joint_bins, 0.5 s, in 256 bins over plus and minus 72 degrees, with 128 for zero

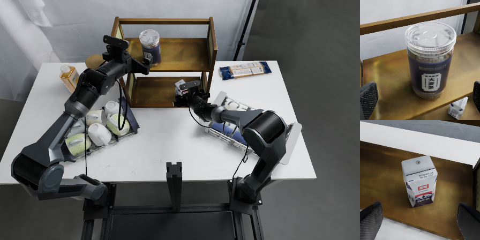R joints 54 102 -52 68 -19 -55, 402 -70 139, 78 24 -57, 29 -96 -1, 80. L joints -30 78 -79 8 28 -7, 394 114 383, 85 -36 -38, -40 -92 -2, 100. Camera -162 -22 900, 49 -2 -87, -2 -100 0

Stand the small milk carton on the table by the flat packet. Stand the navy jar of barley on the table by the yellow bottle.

128 132 125 131 128 125 205 128 131 123 126 129 129 255
